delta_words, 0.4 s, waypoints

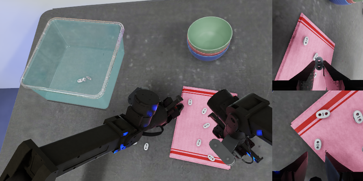R 156 794 232, 0 100 0, -59 0 81, 25. L 18 753 341, 65 59 48, 62 -78 11, 11. Camera 844, -13 87 48, 99 15 0

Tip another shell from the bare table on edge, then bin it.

R right 0 tipaway 0 open 1 L right 34 up 52 near 14 tipaway 17 ccw 4 tipright 24 close 11
